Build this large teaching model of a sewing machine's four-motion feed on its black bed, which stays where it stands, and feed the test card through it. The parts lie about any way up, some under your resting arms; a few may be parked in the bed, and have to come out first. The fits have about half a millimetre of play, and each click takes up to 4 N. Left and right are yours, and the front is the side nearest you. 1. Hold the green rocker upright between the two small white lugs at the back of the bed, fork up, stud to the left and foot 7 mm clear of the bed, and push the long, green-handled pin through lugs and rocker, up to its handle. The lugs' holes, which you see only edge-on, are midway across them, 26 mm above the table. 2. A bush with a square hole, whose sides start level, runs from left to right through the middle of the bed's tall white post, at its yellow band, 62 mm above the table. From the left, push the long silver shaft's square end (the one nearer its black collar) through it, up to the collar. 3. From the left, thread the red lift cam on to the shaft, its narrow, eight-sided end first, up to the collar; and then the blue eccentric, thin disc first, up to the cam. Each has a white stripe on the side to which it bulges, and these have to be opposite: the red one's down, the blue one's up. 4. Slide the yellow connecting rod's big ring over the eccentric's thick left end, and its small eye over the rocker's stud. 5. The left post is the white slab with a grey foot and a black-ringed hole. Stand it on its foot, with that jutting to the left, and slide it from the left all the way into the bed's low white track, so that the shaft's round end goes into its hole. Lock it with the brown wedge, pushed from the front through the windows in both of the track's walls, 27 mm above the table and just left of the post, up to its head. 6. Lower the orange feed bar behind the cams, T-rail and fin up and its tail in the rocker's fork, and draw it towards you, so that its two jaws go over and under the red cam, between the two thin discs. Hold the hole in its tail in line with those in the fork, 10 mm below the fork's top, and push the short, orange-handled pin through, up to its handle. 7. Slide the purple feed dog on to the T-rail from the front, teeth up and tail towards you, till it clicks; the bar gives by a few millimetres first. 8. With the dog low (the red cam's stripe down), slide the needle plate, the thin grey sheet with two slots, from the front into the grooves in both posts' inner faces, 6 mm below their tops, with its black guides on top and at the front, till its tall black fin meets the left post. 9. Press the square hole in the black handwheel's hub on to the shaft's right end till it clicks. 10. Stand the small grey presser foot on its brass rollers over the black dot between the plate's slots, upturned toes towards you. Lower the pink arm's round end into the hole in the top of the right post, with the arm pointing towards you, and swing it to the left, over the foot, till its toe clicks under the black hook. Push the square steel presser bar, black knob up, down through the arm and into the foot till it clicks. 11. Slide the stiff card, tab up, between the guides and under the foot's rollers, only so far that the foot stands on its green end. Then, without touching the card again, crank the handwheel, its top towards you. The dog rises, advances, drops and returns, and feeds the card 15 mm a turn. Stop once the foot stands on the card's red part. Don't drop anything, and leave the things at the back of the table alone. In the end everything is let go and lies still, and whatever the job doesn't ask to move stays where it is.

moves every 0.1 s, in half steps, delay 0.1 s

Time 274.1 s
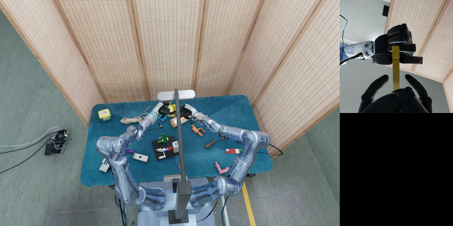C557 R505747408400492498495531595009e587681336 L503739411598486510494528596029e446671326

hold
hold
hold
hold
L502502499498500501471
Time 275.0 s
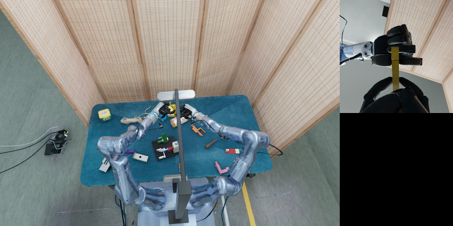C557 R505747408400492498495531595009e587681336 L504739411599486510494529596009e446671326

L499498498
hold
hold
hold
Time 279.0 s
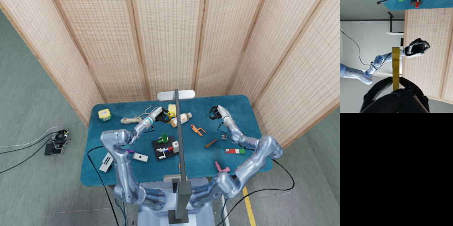C557 R564776425407533519519496598023e609701334 L496759407597515483517504599009e444682339

R545530495507502487500 L488530495509510511496
R544530492507500487500 L488530495509508511496
R553536489511500483500 L487536493511512512496
R565544485512502480500 L483544491510514515496e484530520
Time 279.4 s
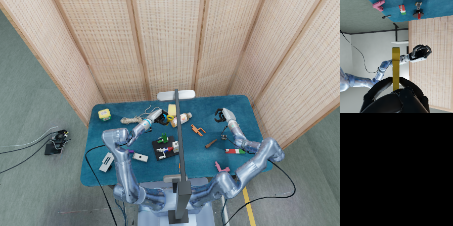C557 R574782424412541522518488598023e612706333 L494765406594525477524498597009e443686343

R542530488508502489500 L489530492508510510496e486520512
R536530478509500488500 L492528493508510510496
R542534465513496482500 L489536492512512514496
R551546456512498480500 L483544491510514515496
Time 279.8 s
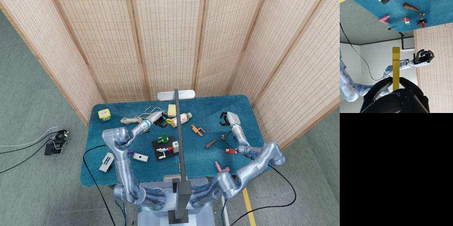C557 R584790419417550526516477596023e617713330 L491773405588537471534492594009e441691346

R535528472509498488500 L489530492507510508496
R525526463509496491500 L490530494509510511496
R527528450514494483500 L487538493512512514496
R531540437514494483500 L483544491510514515496
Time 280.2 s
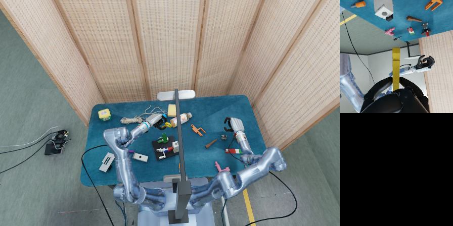C557 R590794412421555528511468594023e620719326 L489778404583545468541489590009e441695349

R518526458509496491500 L489530492506508510496
R508518452510496492500 L489528492508508510496
R500514438514494492500 L486536492511512512496
R501524424511492491500 L483546491511514517496
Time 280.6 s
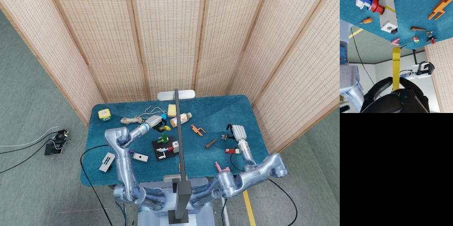C557 R593798402425559530505460591023e622726320 L487784402577554465549486586009e440700351

R501514452509494495500 L492530493508510510496
R496510452509496495500 L491528491508510510496
R491510439513494495500 L486536492511512512496
R490516423513492495500 L484544488510514515496
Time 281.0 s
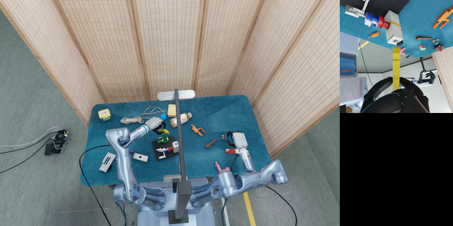C557 R592801389426559532498451587023e624733313 L484791401568564464558484580009e440705353

R494512448507494496500 L489532492506510510496
R497506479 L486540492510514515496
R500502496 L480554488519520522496e486538508
L476568481519522522496e486546508
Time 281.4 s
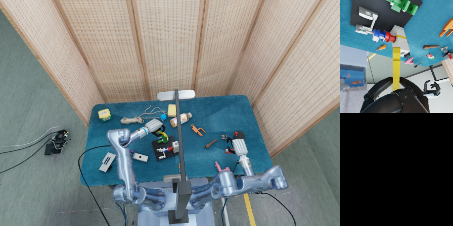C557 R592802383426559532495448585023e624736309 L482798400557574464566483573009e440710354

L478566485519522522496
L479566482518522524496
L479564482517522523496
L479564482519522522496
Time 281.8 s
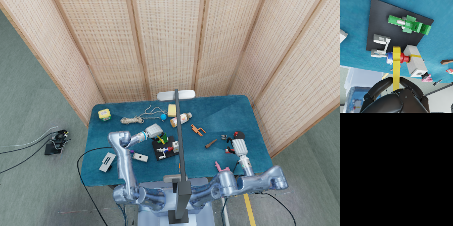C557 R592802382426559532495448586023e624736309 L477811398539587469580486559009e438719356

L477566483520522523496
L479566482518522524496
L479564482517522523496
L488540486510514513496
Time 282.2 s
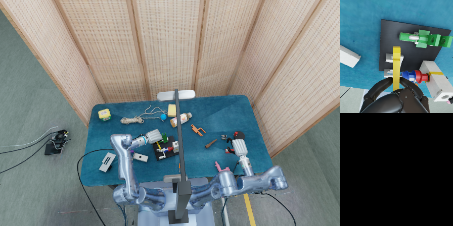C557 R592803382426560531495449586023e624736309 L472825395516597480591493542009e438728356

L489536488509512511496
L489536492512514514496
L488540486510512513496
L492528490505508509496
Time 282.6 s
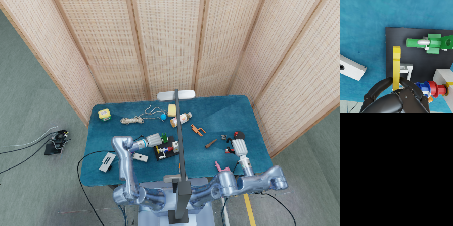C557 R592803382426560531495449586023e624736309 L470831394508599486594497534009e439733356

L503518496501504506496
L513512502
L515508503e502502499
L515506503501502502496e500502500
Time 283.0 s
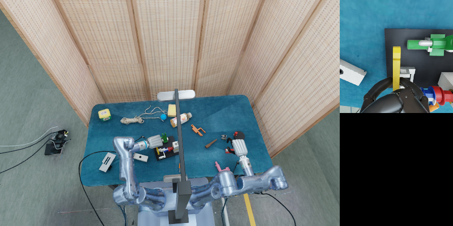C557 R592803382426560531495449586023e624736309 L471834393504599487595500532009e440735356

L511506503
L511506503
L514506501501502502496
L510504501
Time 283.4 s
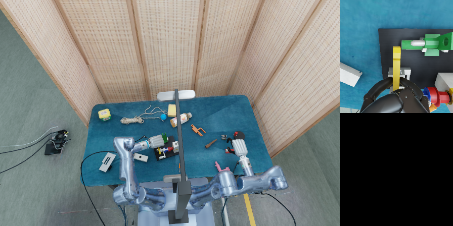C557 R592803382426560531495449586023e624736309 L473834394503599488595500531009e440735356

L504504500
L499504498
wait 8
R475508512496496505512
R446516523490492510512
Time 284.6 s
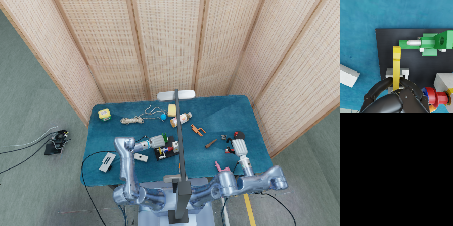C557 R591803382426560531495449586025e624737310 L474835394503599488595501530009e441735356

R430518527487490514507
R460510518493496508500
R460510518493496508500
R446516526489494513500
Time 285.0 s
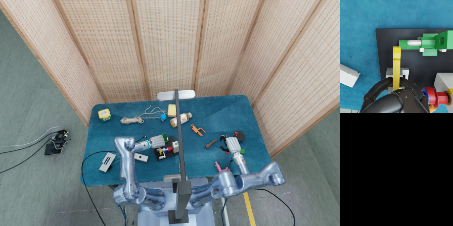C557 R581806386421556523494455589031e623738315 L474835394503599488595501530009e441735356

R430516530488490516500
R460510518493494508500
R460510518491494509500
R445516524488494511500
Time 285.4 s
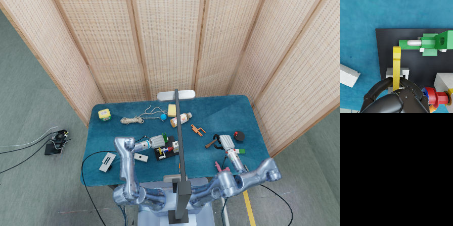C557 R570810391415551515493461592031e620740322 L474835394503599488595501530009e441735356

R430516530487490514500
R457510517493494508500
R461510520492494507500
R447516525488494511500
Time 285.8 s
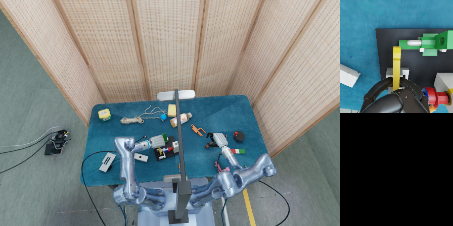C557 R560813395411545507491468594032e617742328 L474835394503599488595501530009e441735356

R431516529489492513500
R459510516493494508500
R460510518493494508500
R447516525490492510500
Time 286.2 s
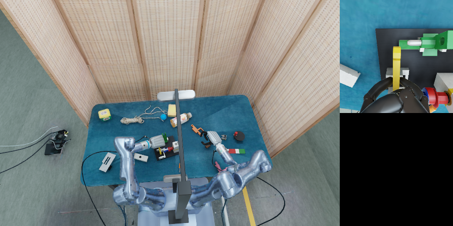C557 R550816399408539500489473596032e613745334 L474835394503599488595501530009e441735356

R429518528487490514500
R457510517492494507500
R459510516492494507500
R446514523488494511500
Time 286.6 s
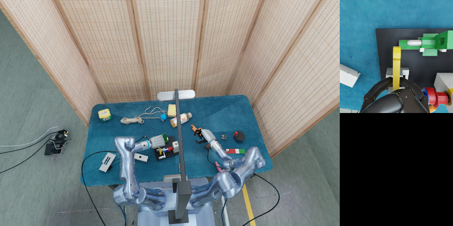C557 R541818403406533493485478597032e609747339 L474835394503599488595501530009e441735356

R430516527487492514500
R457510517493494508500
R459510516493494508500
R445514524490492510500
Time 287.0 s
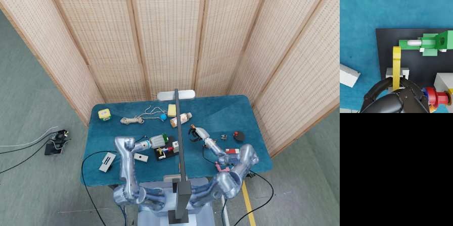C557 R531821407404525487483484597032e603750344 L474835394503599488595501530009e441735356

R427518525488490511500
R456510515493494508500
R458512514493494508500
R446516523490492510500
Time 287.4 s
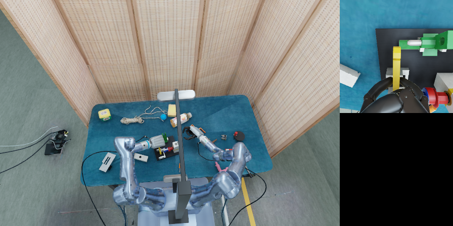C557 R521824411403517482480490597032e595754349 L474835394503599488595501530009e441735356

R428520522488488511500
R455512509494492506500
R455514509496492505500
R444516519490492510500
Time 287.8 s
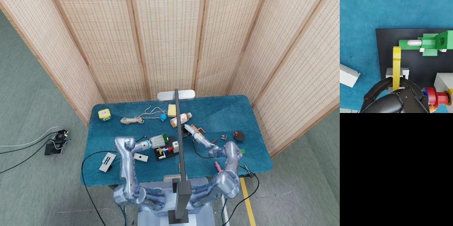C557 R511827416403508476476495597032e584758352 L474835394503599488595501530009e441735356

R430520518489488509500
R434516505493490504500
R443510493498494501500
R457504492
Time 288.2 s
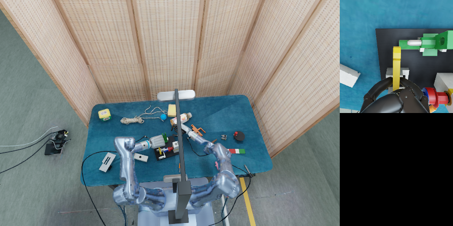C557 R499830418404501471471499596032e571764353 L474835394503599488595501530009e441735356

R469500497
R475498496
R476498493
R481498495
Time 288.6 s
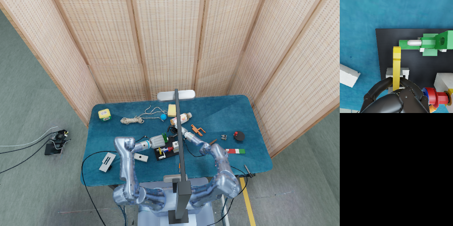C557 R493831417405501470470499595032e568765353 L474835394503599488595501530009e441735356

R485496497
R485498497
R485498497
R484498495
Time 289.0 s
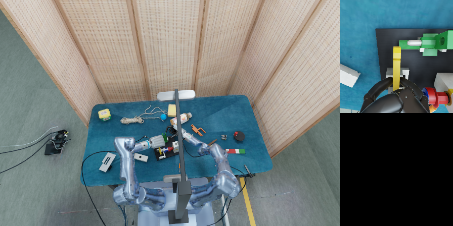C557 R490831416405501470470499595032e567765353 L474835394503599488595501530009e441735356

R487498498
R493498499
hold
R499496503
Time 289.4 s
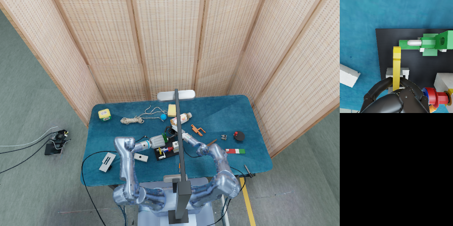C557 R488831415405501470470500595032e566765353 L474835394503599488595501530009e441735356

R499496503
hold
hold
hold
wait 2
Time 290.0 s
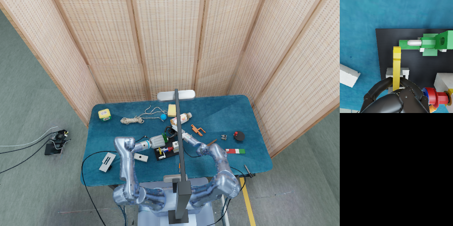C557 R488830416405500470470500595032e567765353 L474835394503599488595501530009e441735356

hold
R500500496500500500487
R501500490500500500487
R505502488498500501494
R507500492
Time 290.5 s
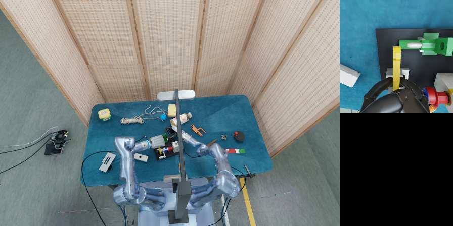C557 R488830414405500470470500595025e568764353 L474835394503599488595501530009e441735356

R504500491
R504500491
R504500491
R506500490
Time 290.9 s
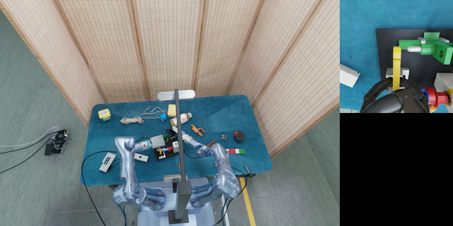C557 R489831412405500470470500595025e570764353 L474835394503599488595501530009e441735356

R503498494
hold
hold
hold
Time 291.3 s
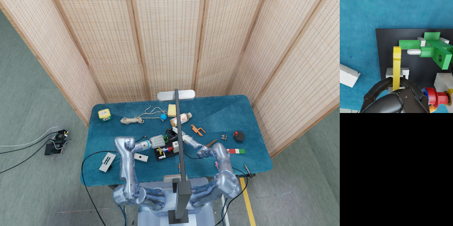C557 R489830411405500470470500595025e571764353 L474835394503599488595501530009e441735356

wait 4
L505502502503498501496
L509502504505498502496
L510500501
L505498502
hold
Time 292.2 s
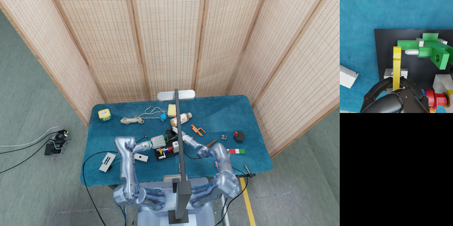C557 R489830411405500470470500595025e571764353 L475835394502600491595501531009e441735356

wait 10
L503498501
L504498503
L504500503
L504500503
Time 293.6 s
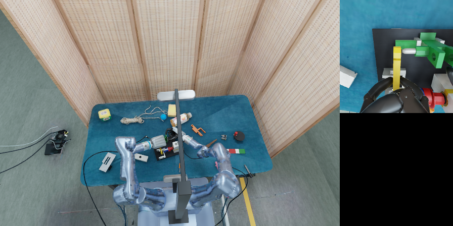C557 R489830411405500470470500595025e571764353 L476835395502600491595501531009e442735357

L505500502
L507500501
L507502501
L507502501
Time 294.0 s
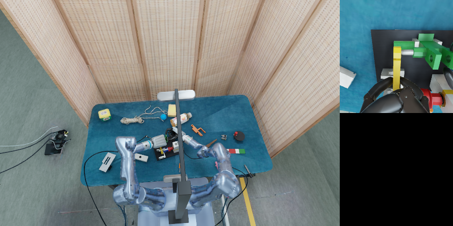C557 R489830411405500470470500595025e571764353 L477835395502600491595501531009e442735357

L507500501
L505500502
L505500502
L507500501
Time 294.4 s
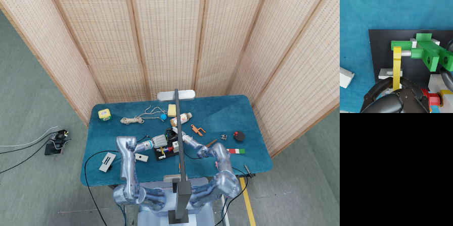C557 R489830411405500470470500595025e571764353 L478835396502600491595501531009e443735357

L507500501
L507500501
L508500502
L508500502
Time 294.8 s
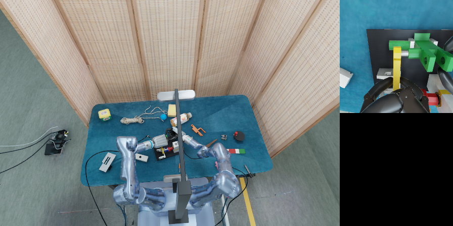C557 R489830411405500470470500595025e571764353 L479835396502600491595501531009e444735357

L505500502
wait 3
L504500500
L505500502
L507498501
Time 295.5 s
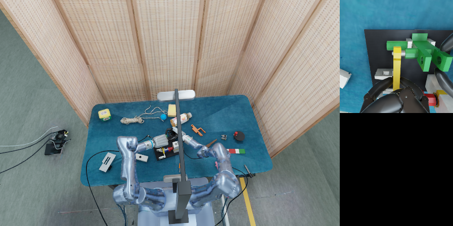C557 R489830411405500470470500595025e571764353 L480835396502600491595501531009e444735357

L505498502
L505500502
hold
hold
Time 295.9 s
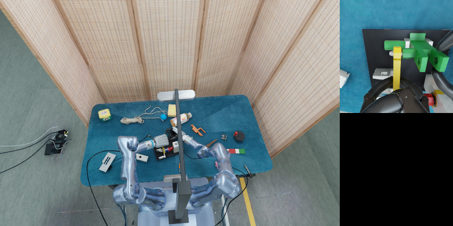C557 R489830411405500470470500595024e571764353 L481835396502600491595501531009e445735357

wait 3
L503500501
L504500503
L505500502
L507498501
L509498500
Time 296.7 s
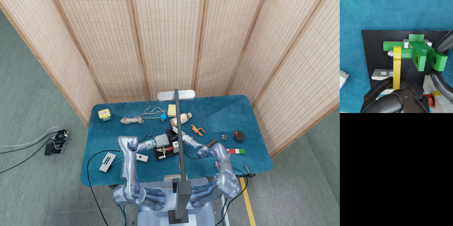C557 R489830411405500470470500595024e571764353 L481835397502600491595501532009e445735357

L500500500
L500500500500500500496
L499498498
hold
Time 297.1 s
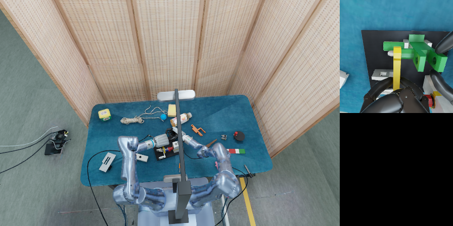C557 R489830411405500470470500595024e571764353 L481835397502600491595501532009e445735357

hold
hold
hold
L503500501
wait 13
R500500500500500500513
R500500500500500500513
R500500500500500500506
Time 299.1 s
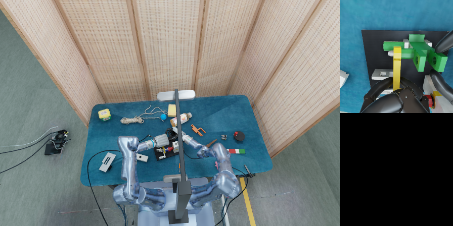C557 R489830411405500470470500595027e571764353 L481835397501600491595502532009e445735357

hold
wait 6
L500498500500500500525
L500498500500500500525
L500498500500500500514
